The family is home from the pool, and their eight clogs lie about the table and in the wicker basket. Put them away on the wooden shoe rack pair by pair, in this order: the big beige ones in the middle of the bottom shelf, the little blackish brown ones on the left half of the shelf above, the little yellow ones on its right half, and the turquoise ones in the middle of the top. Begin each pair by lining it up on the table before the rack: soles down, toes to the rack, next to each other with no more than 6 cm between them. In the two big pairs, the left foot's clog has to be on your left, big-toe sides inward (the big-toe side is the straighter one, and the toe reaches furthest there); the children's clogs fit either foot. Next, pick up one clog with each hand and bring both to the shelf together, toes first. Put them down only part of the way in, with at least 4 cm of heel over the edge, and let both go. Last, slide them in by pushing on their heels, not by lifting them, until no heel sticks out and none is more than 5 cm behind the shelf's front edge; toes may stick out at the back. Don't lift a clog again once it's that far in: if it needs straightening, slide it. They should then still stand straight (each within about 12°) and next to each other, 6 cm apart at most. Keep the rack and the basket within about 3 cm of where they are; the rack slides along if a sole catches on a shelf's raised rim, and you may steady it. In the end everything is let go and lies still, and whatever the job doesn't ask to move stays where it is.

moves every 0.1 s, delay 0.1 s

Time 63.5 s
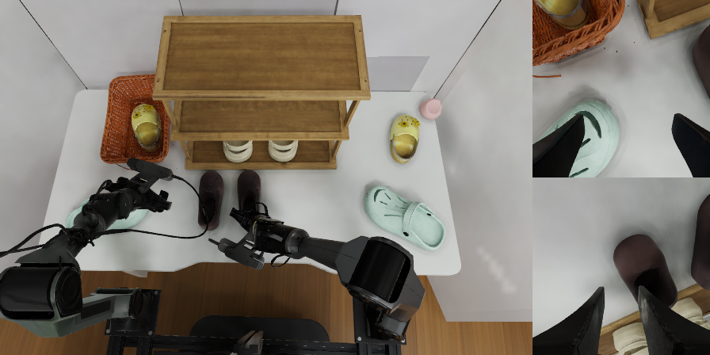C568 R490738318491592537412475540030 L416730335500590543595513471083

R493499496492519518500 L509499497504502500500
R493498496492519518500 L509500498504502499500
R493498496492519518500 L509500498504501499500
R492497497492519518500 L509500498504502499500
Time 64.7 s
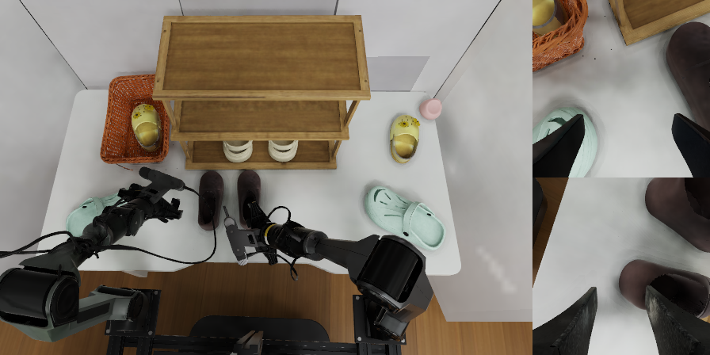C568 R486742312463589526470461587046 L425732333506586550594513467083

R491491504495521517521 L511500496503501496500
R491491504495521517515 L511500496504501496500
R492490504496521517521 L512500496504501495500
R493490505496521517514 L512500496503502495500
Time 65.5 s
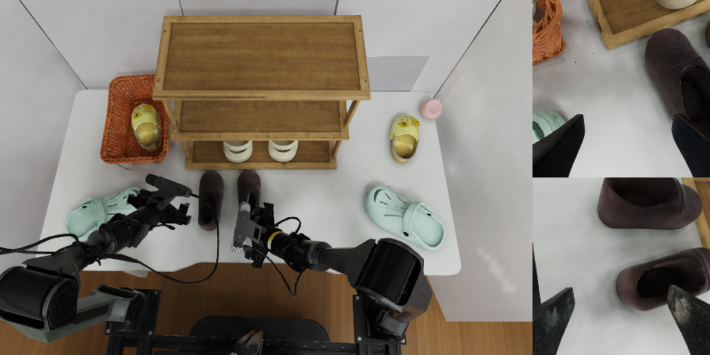C568 R483739313450578538523469592084 L431733330513583553594507466083

R499493509499522516500 L515500493502503494500
R500493510499522515500 L516500493502503494500
R502493511500522515500 L517500492501504494500
R504493511500522515500 L516501492501504493500
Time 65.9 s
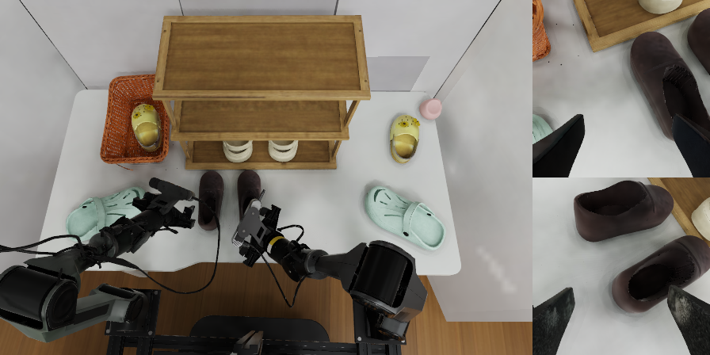C568 R483738315448570549548477585084 L436733328520582554593501464083

R506493511502523515500 L516501490500503493500
R507493511502523515500 L517502489500504493500
R508493511503521514500 L516503489499503493500
R509494511504519512500 L515502490499503493500
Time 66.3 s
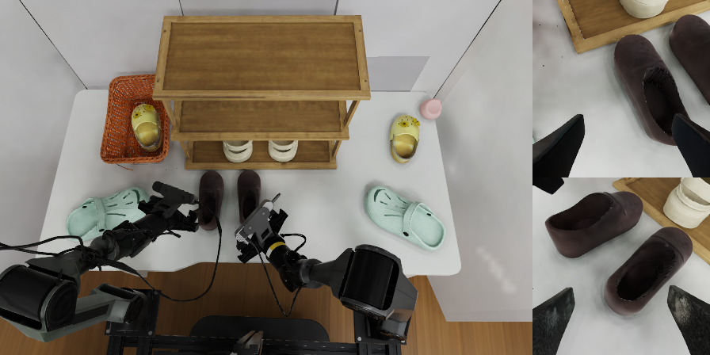C568 R484737318452562562569484570084 L440733326527580554593495462083

R508494509504516510500 L513502491499503495500
R507494508504513509500 L512502491499503495500
R507494507504512508500 L511502491499503496500
R507494507504512508500 L510502491498503495500
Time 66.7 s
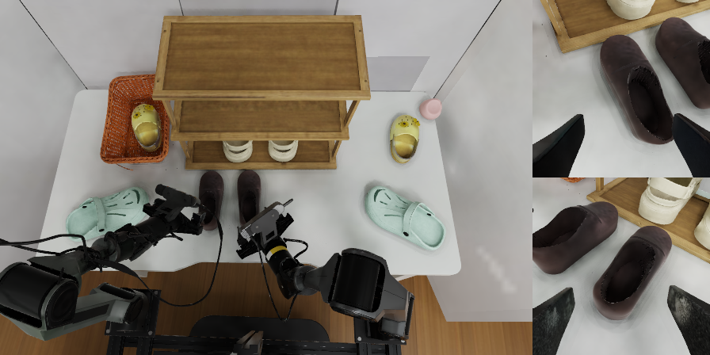C568 R487736320457555571582490557084 L444733324532578553591489461083

R507494506504512507500 L510502491498503496500
R505494505503508506500 L508502493499502497500
R501494504502505504500 L504502495
R499495503502502503500 L503502496
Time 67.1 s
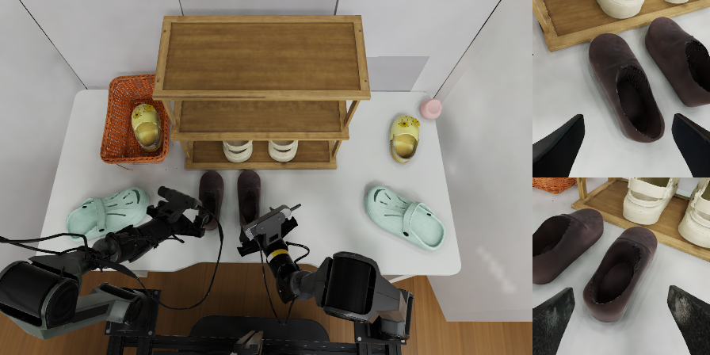C568 R489736321462551577587493548084 L446733323536577552590485459083

R498496503 L502502496
R498495503 L501502497
R498495503 L501502497
R498496502 L501501498
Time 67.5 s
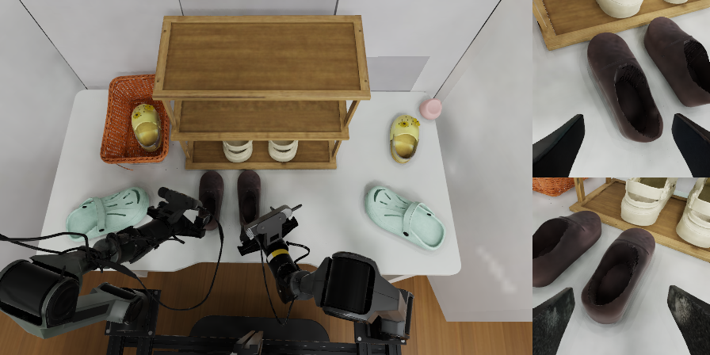C568 R490736321462550578588493547084 L447734322537577552590484460083

R498497501
R497498501
R498498501
hold
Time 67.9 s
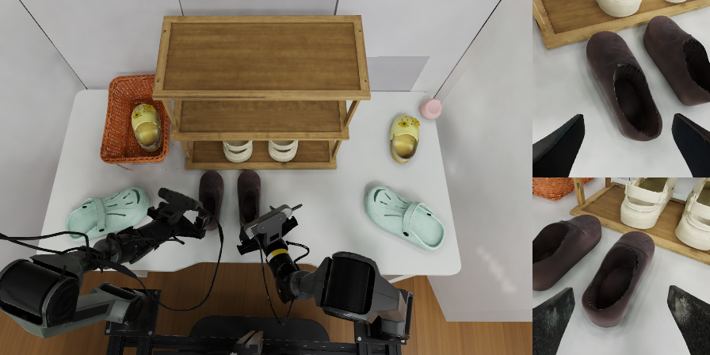C568 R489735322462549578588494547084 L447734322537577552590484459083

hold
hold
R489510504500503500500 L510508500502500501500
R489510504 L510510500503500502500
R483516508500504500500 L515517503507498504500
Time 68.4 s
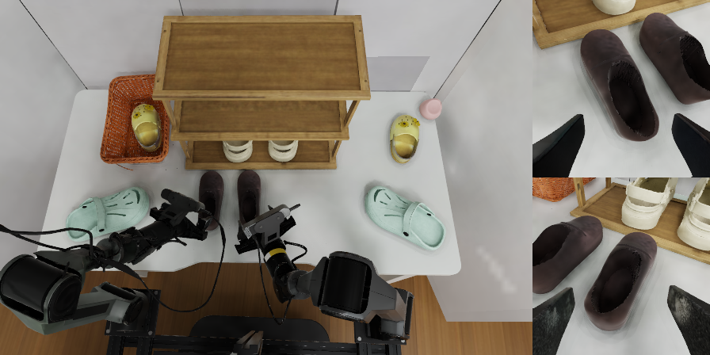C568 R487736322463549579589494546084 L449735321537577551589485457084

R483516508500504499500 L514517505508497504500
R487521510500503499500 L510520508507497503500
R493524511 L504521511504496501500
R497524510 L504520509
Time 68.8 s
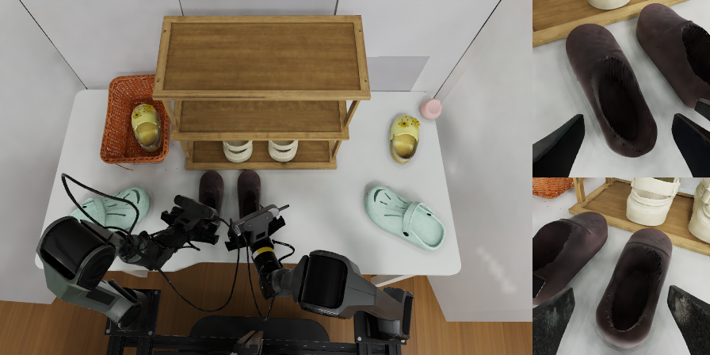C568 R482743325466549580590493542084 L453744322533576556590492458084

R498521510 L505517508
R498511507 L505508508
R498507503 L505502507502499498500
R497503501500499500460 L504498506502499498460
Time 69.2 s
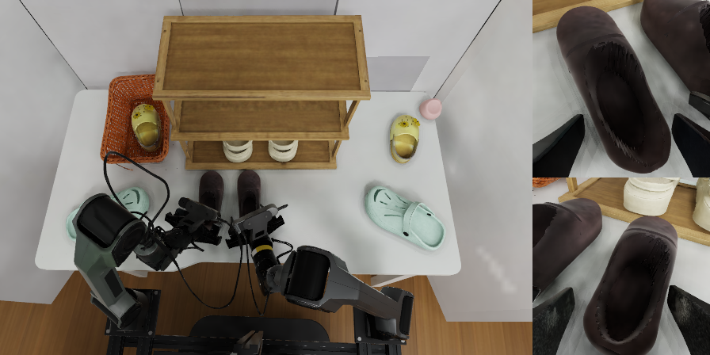C568 R482748327467549581591493541085 L454749323533576556590493458084

R498502500500499500460 L503498505501499498460
R497502499499499500460 L502498505501499498460
R498501499499499500460 L502498505501499498460
R499501499499499500460 L502498504501499499460
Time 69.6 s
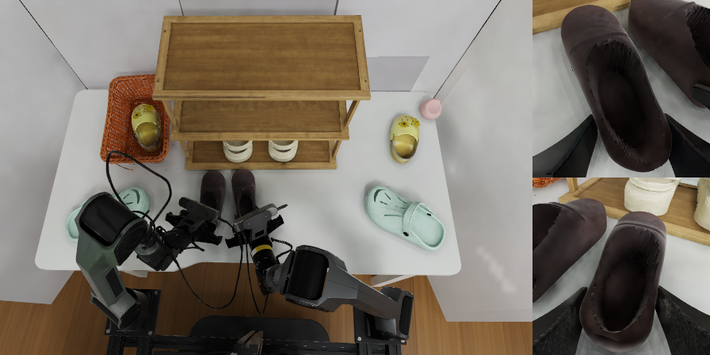C568 R482748328467549581591494541059 L454748323533575557590492458059

R499501500499499500460 L502498503501499499460
L501499503
R500491499 L500489501
R500481499 L500479501
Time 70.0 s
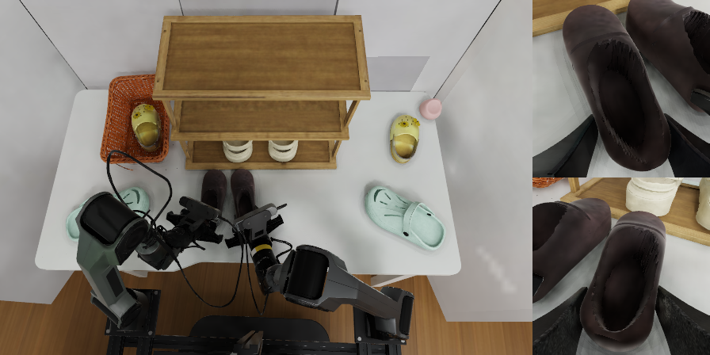C568 R481748328466549580591494542058 L455748324533575557591491458058

R501473499 L499472500
R504468500 L499471499
R507477501 L499481498
R507488501 L499491497
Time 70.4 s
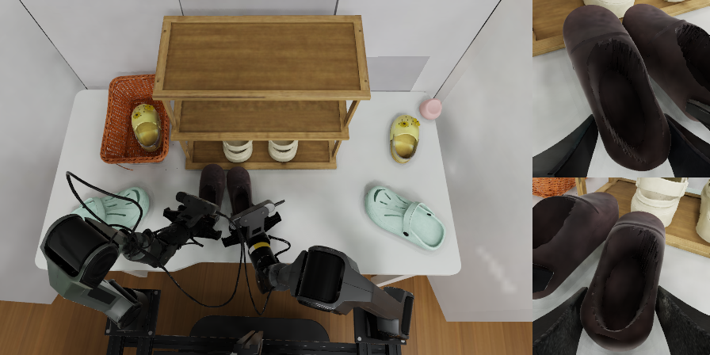C568 R479741327465549579590495543058 L455740325533574558591491460058

R507496500 L499497498
R507498500 L500498499
R507497500 L500498499
R506497501 L500497499
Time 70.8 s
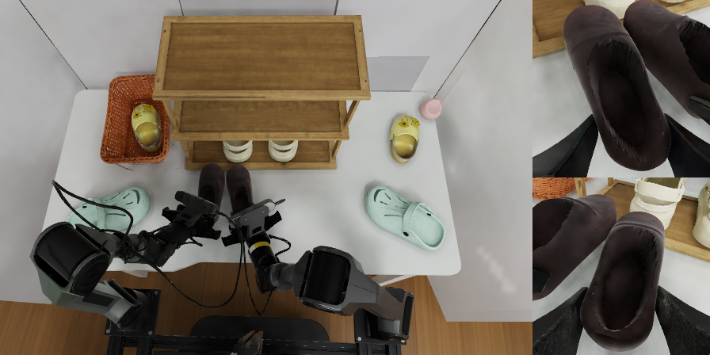C568 R480740327465550579590495543058 L454739324533575558591491460058

R504497501 L500498499
R502497501
R501497501
R501498500
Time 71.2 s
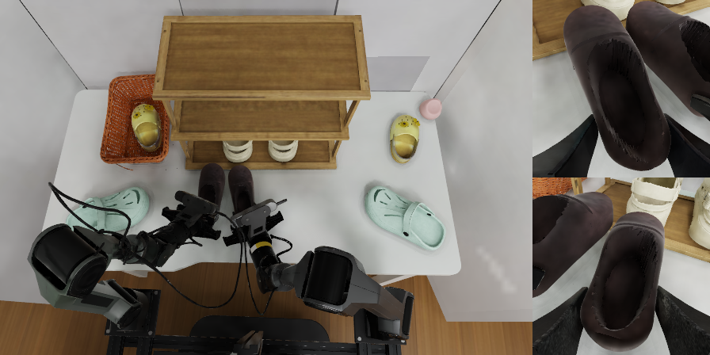C568 R481739327466550580590494542058 L454738324533575558591491459058

hold
hold
hold
hold
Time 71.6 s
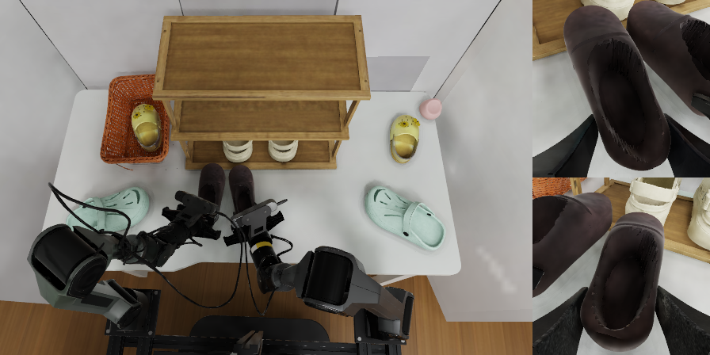C568 R481739327466550580591494542057 L454738324533574558591491459058

hold
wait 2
R502485501501504501490 L498485500499500500490
R505469501501509502490 L495470501498500500490
R506455499501510502490 L493457500497501500490
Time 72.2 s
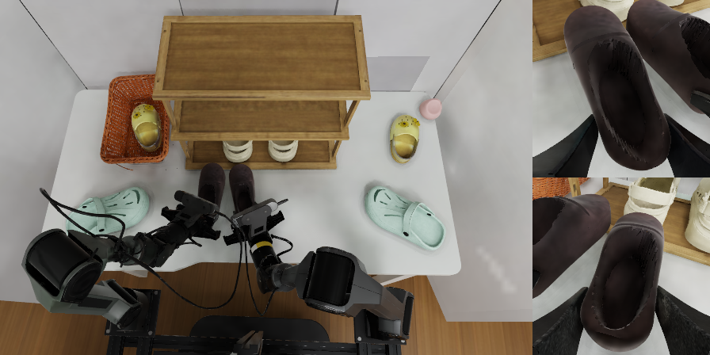C568 R482735327469549582592494539057 L454734324534575557590491458058

R505447498500510503490 L492450499497502500490
R501440497501505501490 L491443497499504501490
R499436496502500500490 L491438497501506502490
R498434503502498501490 L492436503502504498490
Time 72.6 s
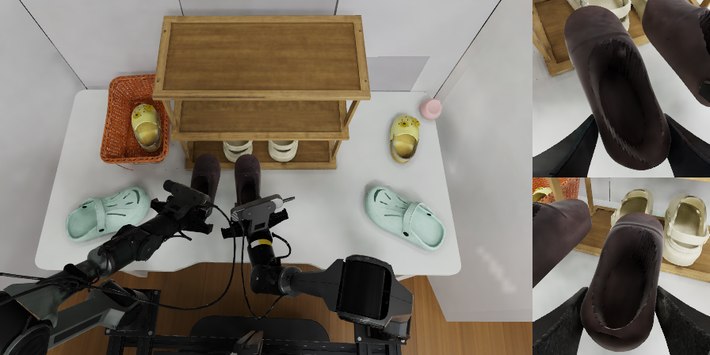C568 R484719327475547585595496530057 L452718324535575556590490457057

R497434509501498502490 L494434508503500494490
R495445521500499504490 L497444520503496490490
R494456531498499505490 L499453530502492488490
R493475538498499505490 L500471539501493491490
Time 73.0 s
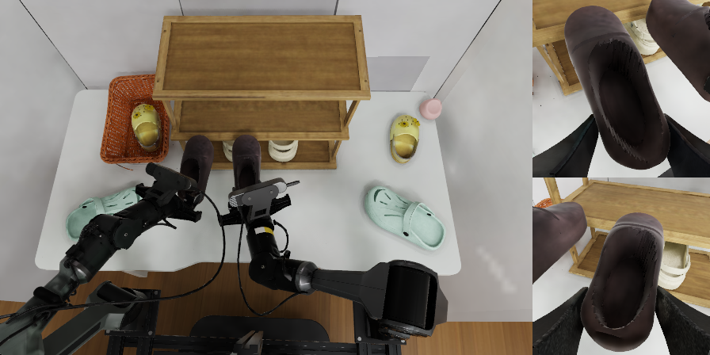C568 R485698331475544586596498529057 L450698327540570559589485457057

R492487541498498503490 L500486544500495495490
R491494540499497502490 L499496543500497498490
R489501540499496501490 L499501543
R488504540500495501490 L499502545
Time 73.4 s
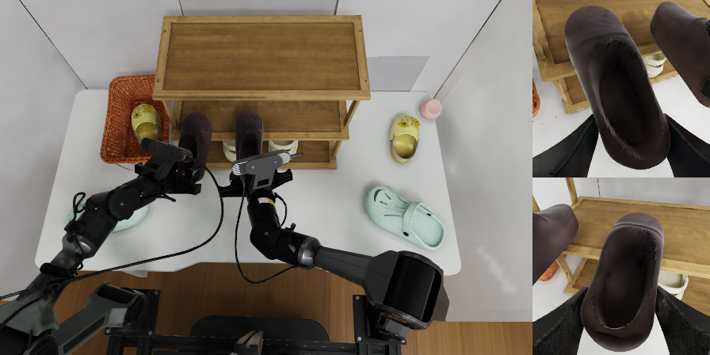C568 R485694346476546586596502526057 L451694341541568560590479461057

R489507536500495500490 L498505542
R489509532500495500490 L497508538
R489512523500496501490 L497511528
R489514515500496501490 L497513520
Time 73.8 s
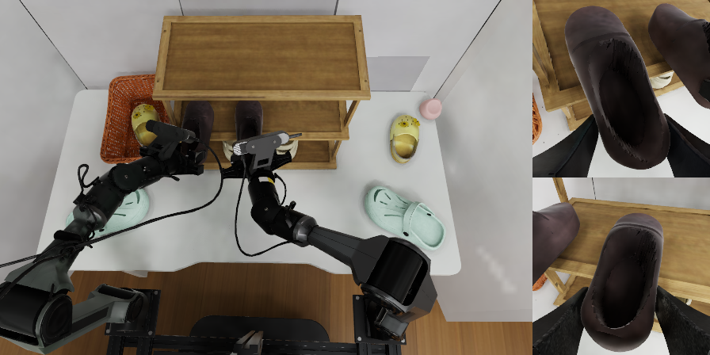C568 R485697356475546585596501527057 L451696351542568560590479461057

R489509508500496501490 L497509513
R490504504500496501490 L497504508
R491501502500497501529 L497503505500499501528
R492500502500497501529 L497503503499499501528
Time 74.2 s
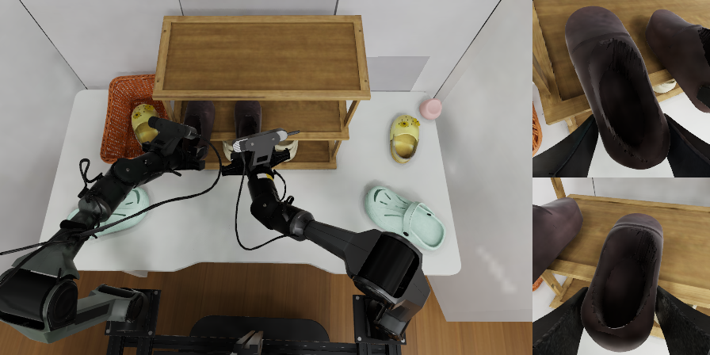C568 R484699358474546585596501528059 L451698355542567561590480461059

R492501502500497501523 L497503503499499500523
R492501502 L497503503499499500505
R496490495 L494490499
R500478489 L491476495
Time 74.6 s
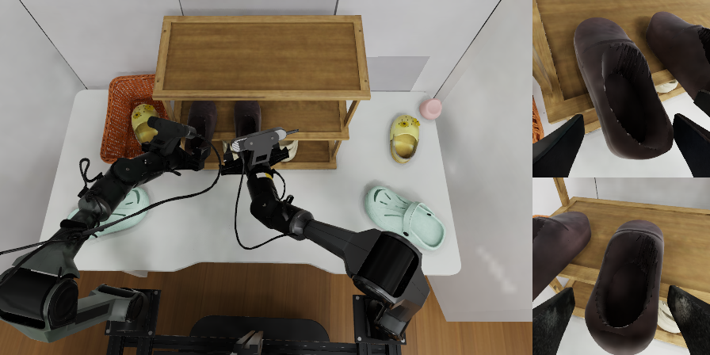C568 R483699358472545585595502530084 L450698355541567562590480462084

R504476481501500500500 L491472491502496498500
R505477476503502501500 L493473487504493496500
R504491476506503501500 L497487487505488493500
R505505478507504500500 L500501487506485491500
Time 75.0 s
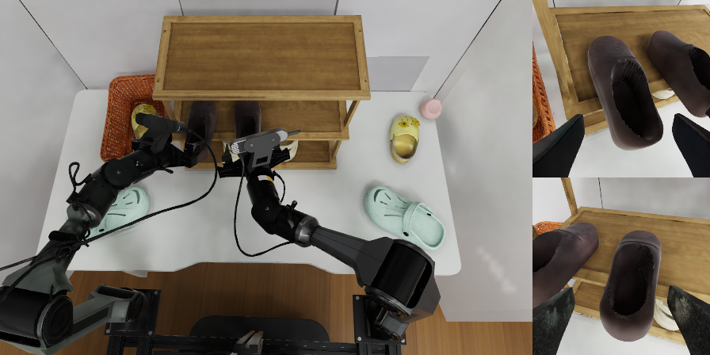C568 R484691352472542586595501530084 L447690353538563567592478468084

R504513481509504501500 L501510486506483489500
R502513483512502501500 L501511484505483488500
R502515486513500501500 L503510482504484486500
R502514488512499501500 L504508481503486486500
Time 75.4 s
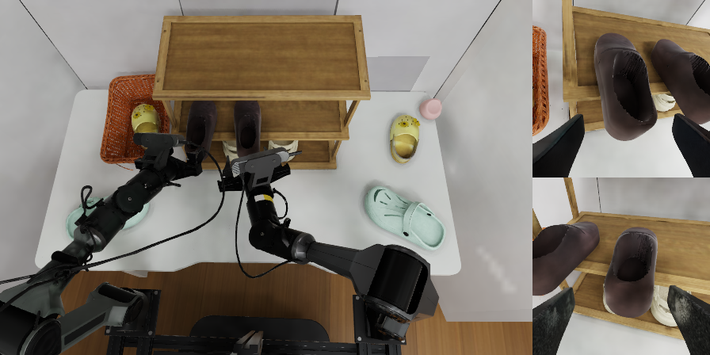C568 R484694347474533591596501527084 L448693348533556576594471481084

R502511491510499501500 L503506484502489488500
R502508493508499501460 L502505486502492490460
R502507494506499501460 L502504487501494492460
R503506494505498501460 L503503488501496493460
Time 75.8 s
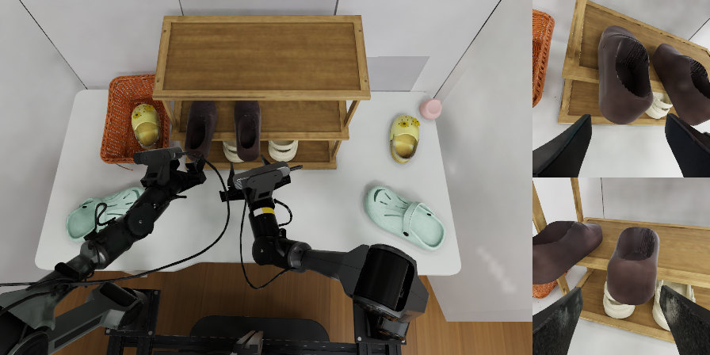C568 R484698345472524593596500529060 L450696343530551581591459492061

R502506494504498500474 L502503490500497494473
R502506494504498500487 L502503490500496494486
R502506494504499500500 L502503490500497495500
R502506495504499500500 L501503490500497495500
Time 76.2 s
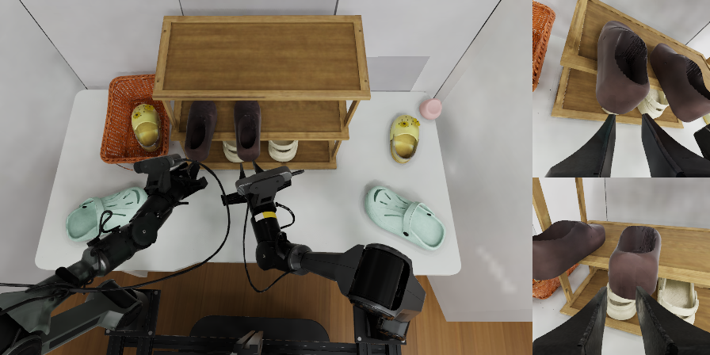C568 R484699344469520593595500531025 L451697340530548582588454495025

R503505496504499500500 L500503493500497496500
R503503497 L500501495
R503502497 L499501497
R502502498 L499501497
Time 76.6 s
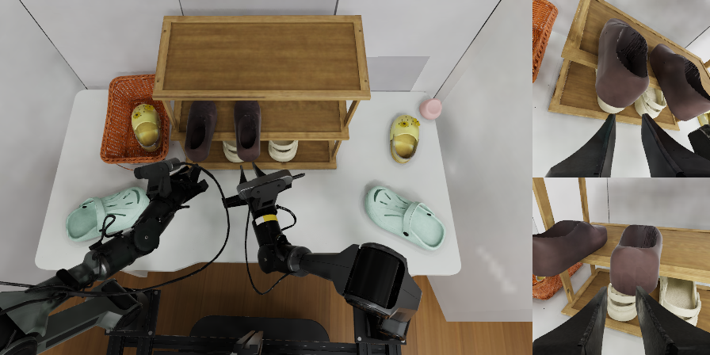C568 R484700343468517593595500532025 L451697339529547583587450498025

R503503498 L499501497
R502502498 L499501497
R501501499 L499501498
hold
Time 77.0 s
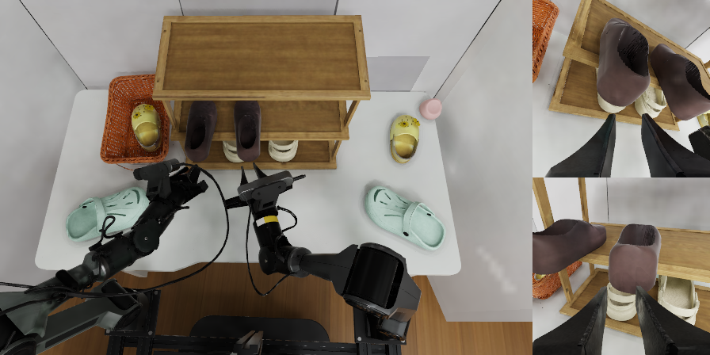C568 R485700343468516593595499532025 L451698338529547583587450498025

hold
hold
hold
R501501511498501499500 L503500512498503501500
R502501522496503499500 L505500524495506501500
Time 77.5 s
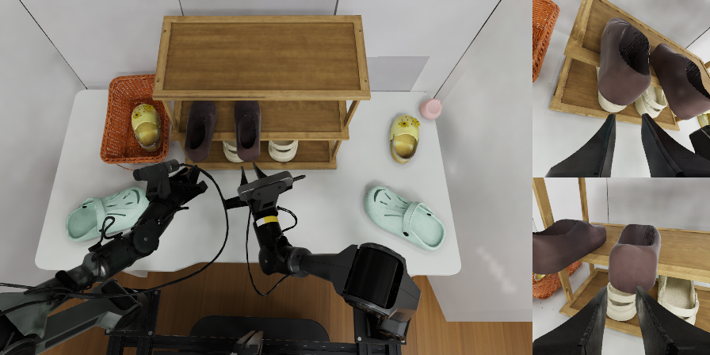C568 R485700343468516594595499532025 L451698339530547583586450498025

R500500534497502499500 L508500536496504500500
R497498541 L510503540498502501500
R496498541500501500500 L509503539500499501500
R495498531 L506502530
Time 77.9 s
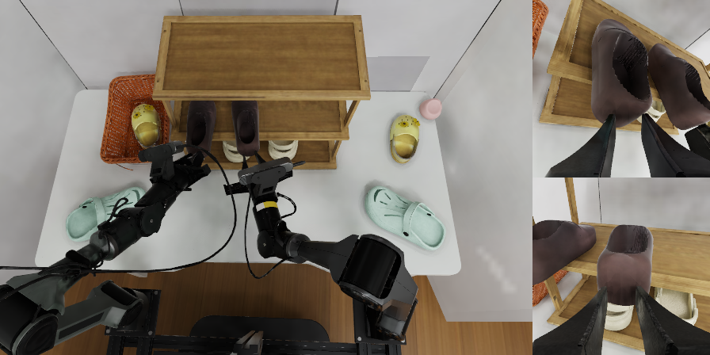C568 R486701353471518594596499529025 L453698349532550581586450496025

R496499526 L503500528501497500500
R497498523 L502500525501497500500
R497499523500500501500 L501500524501497500500
R497499520 L500500521501497500500
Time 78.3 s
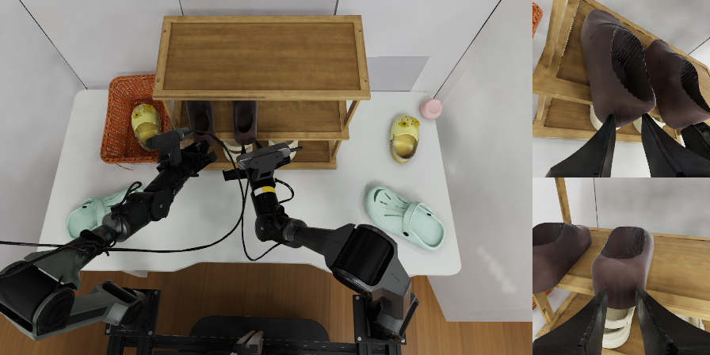C568 R485701361472517594596499529025 L455699356531550581586450498025

R498498517 L500500519501497500500
R499499514 L500500516
R499499513 L499500515
R499499513 L499500514501498500500
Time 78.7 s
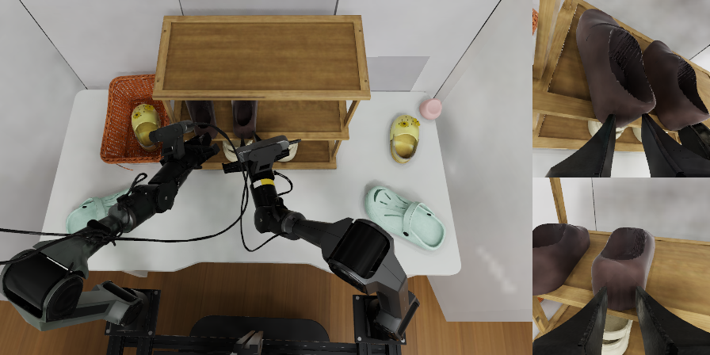C568 R484700365472516595596498529025 L456698361530549582586450499025

R499499513 L499501514
R499500512 L498501513501497500500
R500500509 L498501510
R500500507 L497502508
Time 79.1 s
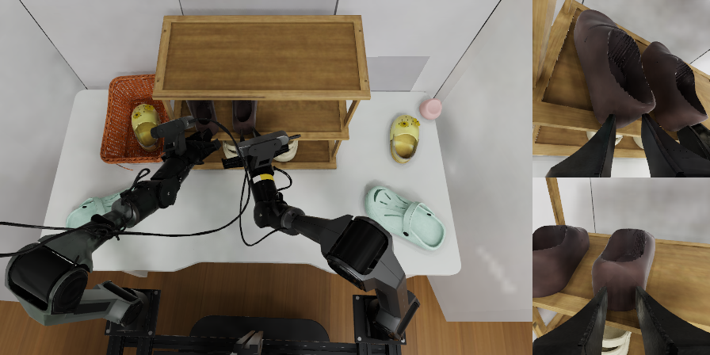C568 R484700368472516595596499529025 L457698364529548583586450499024

R500501505 L498502506
R500501505 L498502505
R500501504 L498502505
R500501504 L498502505
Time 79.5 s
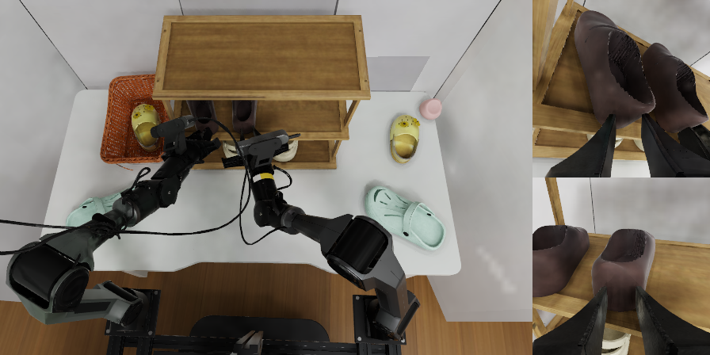C568 R484700368472516594596499529025 L457698364528548583586450499024

R500500503 L498501504
R500500502 L498501502
L498501501
hold
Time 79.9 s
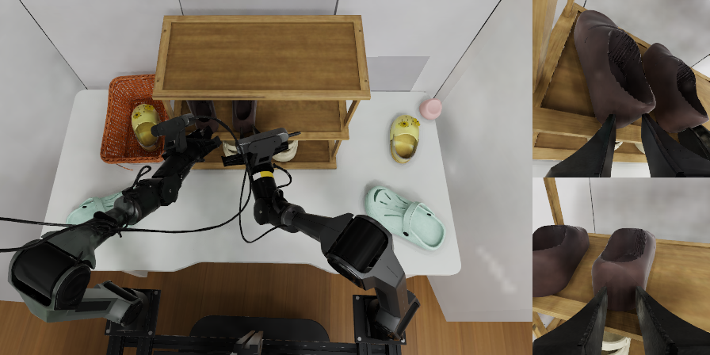C568 R483700369471517594596500529025 L457698365528548583586450500024

hold
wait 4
R502499485 L500498490
R503497470 L500496480
R505496463500499500500 L501495475
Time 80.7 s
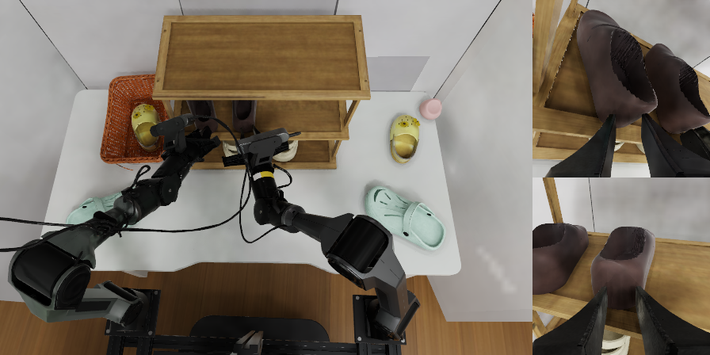C568 R484701368472518594596499529025 L455699364527548584586450501024

R515497468497497500500 L503494480501501502500
R528502476494495499500 L504495487502502503500
R535507483491494500500 L503495492503502503500
R536512485490494499500 L503496494503502503504
